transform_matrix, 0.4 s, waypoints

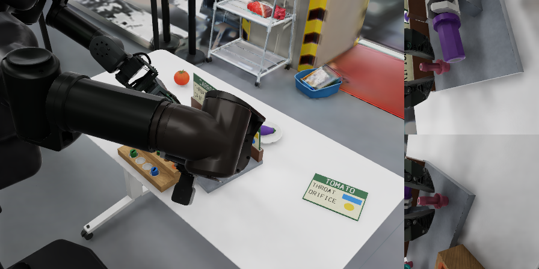R 439 -205 51, 59 24 -77, -38 93 0, 31. L 557 72 55, 60 -25 -76, 38 93 0, 30. Camera -183 -805 890, 53 56 -64, 73 -69 1
right matrix: -0.711 -0.378 0.593 0.439 -0.291 0.926 0.242 -0.205 -0.640 0.000 -0.768 0.051; gripper: 0.031
left matrix: -0.704 0.378 0.601 0.557 0.285 0.926 -0.248 0.072 -0.650 -0.003 -0.760 0.055; gripper: 0.030

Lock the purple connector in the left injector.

right matrix: -0.711 -0.378 0.593 0.426 -0.291 0.926 0.242 -0.211 -0.640 -0.001 -0.768 0.068; gripper: 0.032
left matrix: -0.706 0.376 0.600 0.543 0.282 0.927 -0.249 0.078 -0.649 -0.006 -0.760 0.072; gripper: 0.032
